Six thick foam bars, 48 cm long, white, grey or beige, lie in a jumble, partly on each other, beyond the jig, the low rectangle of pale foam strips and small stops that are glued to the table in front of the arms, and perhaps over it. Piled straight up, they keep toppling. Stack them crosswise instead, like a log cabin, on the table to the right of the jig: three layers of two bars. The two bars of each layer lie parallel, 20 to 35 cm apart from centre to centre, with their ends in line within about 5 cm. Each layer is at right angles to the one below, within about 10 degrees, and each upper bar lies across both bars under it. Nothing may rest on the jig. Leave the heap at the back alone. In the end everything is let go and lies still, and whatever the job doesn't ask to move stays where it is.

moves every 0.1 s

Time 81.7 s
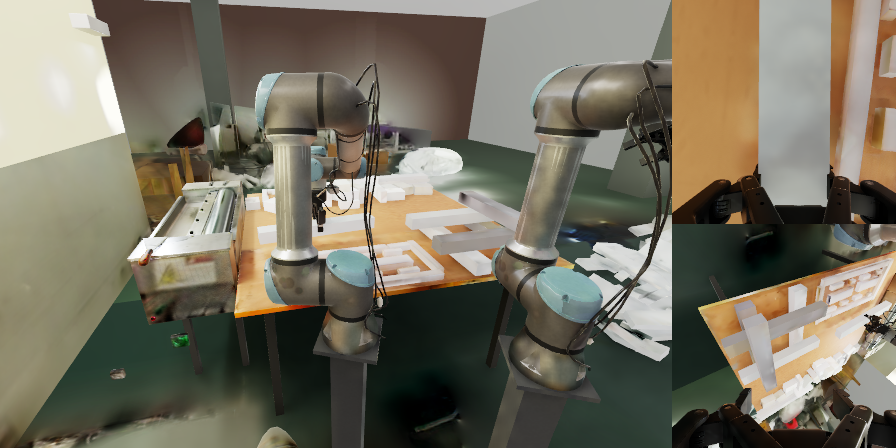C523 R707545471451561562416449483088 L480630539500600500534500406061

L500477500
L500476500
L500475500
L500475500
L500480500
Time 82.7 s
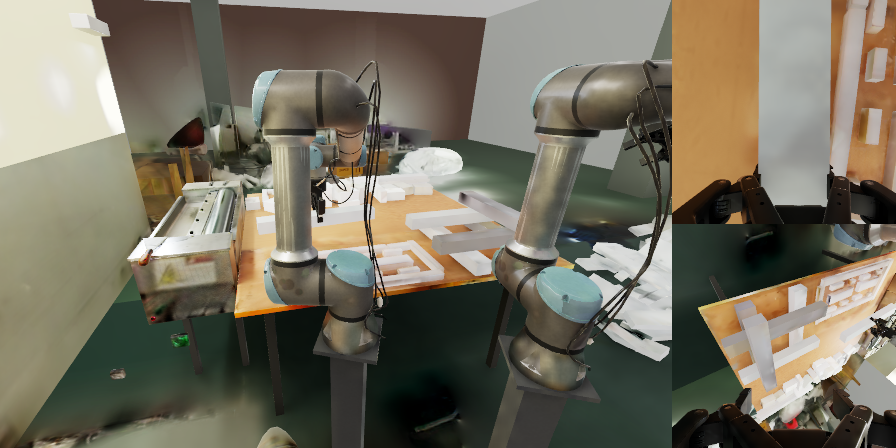C523 R707545471451561562416449483088 L480621539500600500534500406061

hold
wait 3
L508500505500503500490
L529499516500512500490
L562497532500526500490
L604496546500542500490
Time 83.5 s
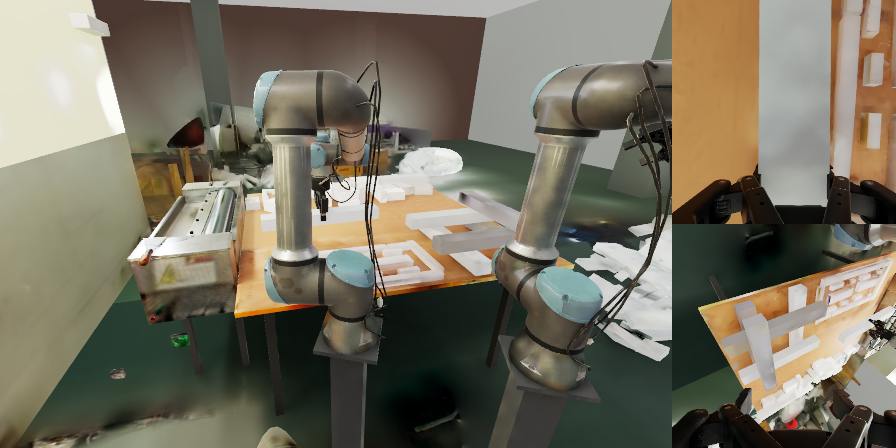C523 R707545471451561562416449483088 L486620543500600501525501403061

L593496539500537500490
L627495543500548500490
L599497530499537500490
L636497529499549500490
L607498520499538500490
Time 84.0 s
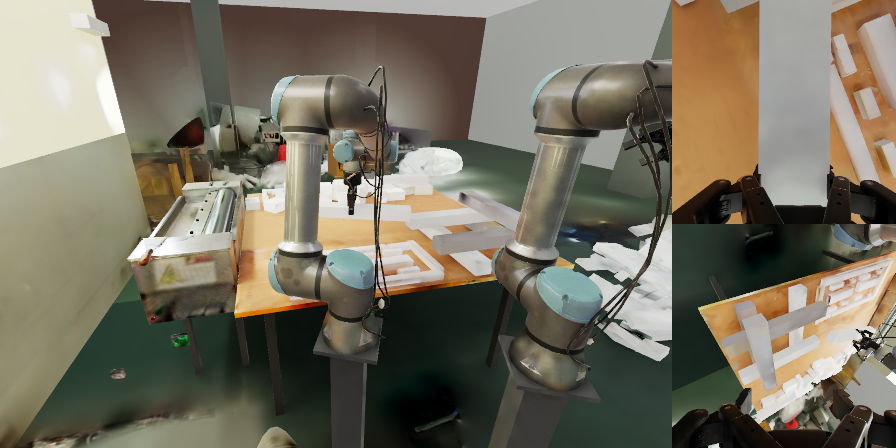C523 R707545471451561562416449483088 L519618555500600501481500402061

L646498515500551500490
L615499508500540500490
L651499499500552500490
L618500496500540500490
L648500483500550500490
